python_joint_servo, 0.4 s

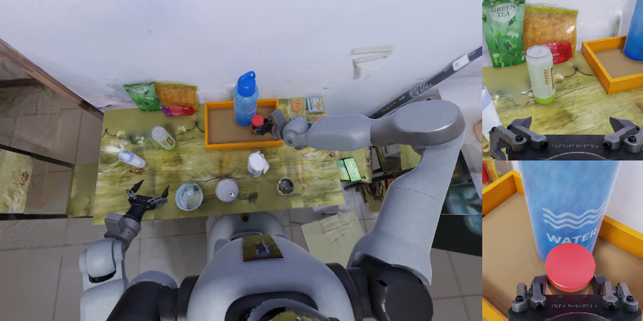R joints -154 -60 71 93 109 -1 17, 572 -81 69, 53 37 -77, 57 -82 0, 57. L joints 129 -71 -75 -135 -27 30 32, 300 349 191, 78 -21 -59, -27 -96 -2, 102. Camera 160 34 957, 25 -3 -97, -8 -100 1
right.servo_j([-2.683, -1.042, 1.243, 1.621, 1.896, -0.016, 0.293])
right.gripper.move(0.057)
left.servo_j([2.252, -1.235, -1.308, -2.365, -0.474, 0.529, 0.550])
left.gripper.move(0.102)

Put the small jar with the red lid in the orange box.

right.servo_j([-2.669, -1.028, 1.238, 1.642, 1.894, -0.017, 0.297])
right.gripper.move(0.070)
